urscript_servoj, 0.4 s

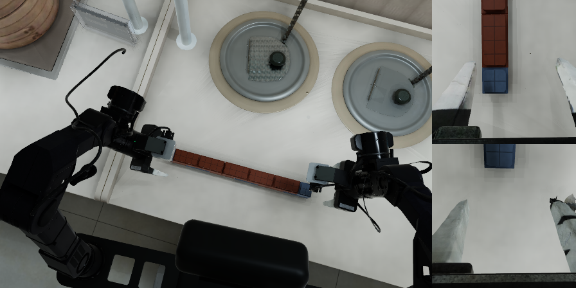R joints 17 100 -64 40 12 -71, 272 -215 84, 1 27 -96, 100 -5 0, 70. L joints -11 101 -56 30 -38 80, 261 173 86, -3 -64 -77, -100 6 -1, 70. Camera 121 28 967, 22 4 -97, 20 -98 0
servoj([0.3030, 1.7512, -1.1120, 0.7035, 0.2102, -1.2330]) # right
rq_move(79) # right
servoj([-0.1888, 1.7613, -0.9687, 0.5181, -0.6703, 1.3973]) # left
rq_move(78) # left

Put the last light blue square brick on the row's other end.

servoj([0.2831, 1.7512, -1.1239, 0.7182, 0.2144, -1.2449]) # right
